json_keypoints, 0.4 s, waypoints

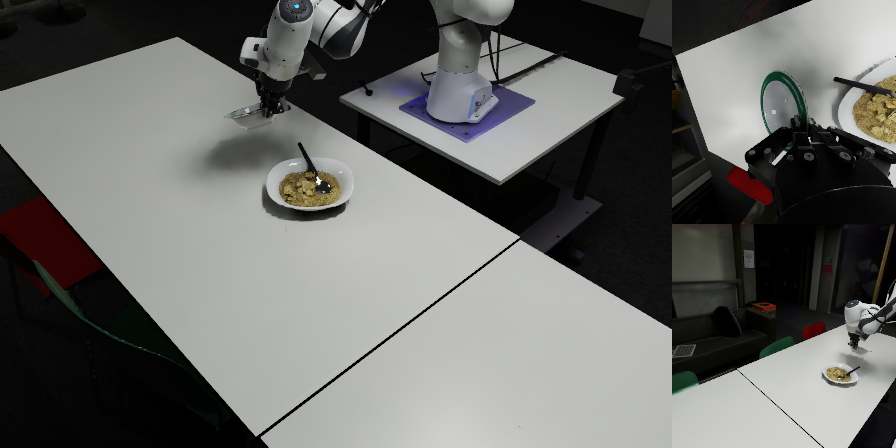R 518 -184 163, -5 -45 -89, 5 89 -45, 13. Camera 1289 896 909, -52 -56 -65, -73 68 0
{"arm": {"points": [523.5, -130.3, 269.8, 517.0, -199.3, 170.4, 518.6, -169.6, 155.3]}}

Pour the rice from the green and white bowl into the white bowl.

{"arm": {"points": [532.4, -166.1, 217.3, 519.3, -253.0, 135.0, 521.3, -238.3, 121.6]}}
